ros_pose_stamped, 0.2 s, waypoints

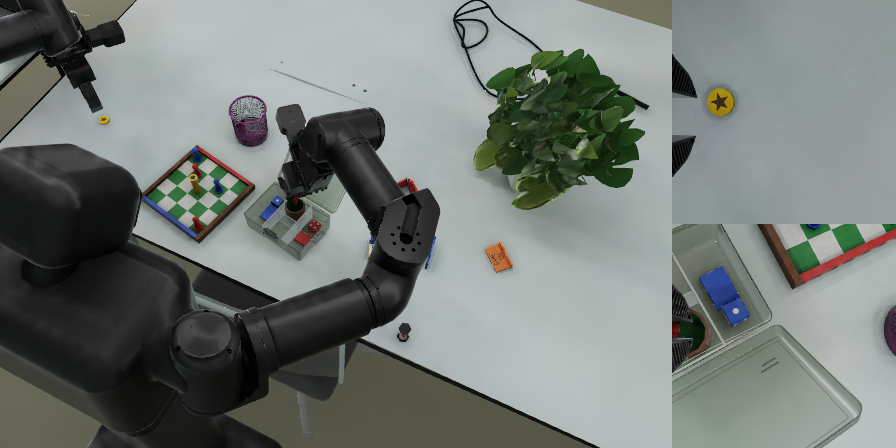R 471 -83 105, 14 31 -94, 76 -64 -10, 11. L 496 480 80, 1 0 -100, -52 -85 0, 25. Camera -166 -492 1236, 46 23 -86, 44 -90 0
right_pose: {position: {x: 0.4715, y: -0.0826, z: 0.1050}, orientation: {x: -0.897, y: -0.407, z: -0.131, w: 0.115}}
right_gripper: {position: 0.0106}
left_pose: {position: {x: 0.4961, y: 0.4797, z: 0.0802}, orientation: {x: -0.962, y: 0.272, z: -0.002, w: 0.001}}
left_gripper: {position: 0.0255}

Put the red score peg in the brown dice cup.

right_pose: {position: {x: 0.4732, y: -0.0787, z: 0.1044}, orientation: {x: -0.899, y: -0.403, z: -0.129, w: 0.112}}
right_gripper: {position: 0.0000}
left_pose: {position: {x: 0.4976, y: 0.4878, z: 0.0811}, orientation: {x: -0.964, y: 0.265, z: -0.002, w: 0.002}}
left_gripper: {position: 0.0253}
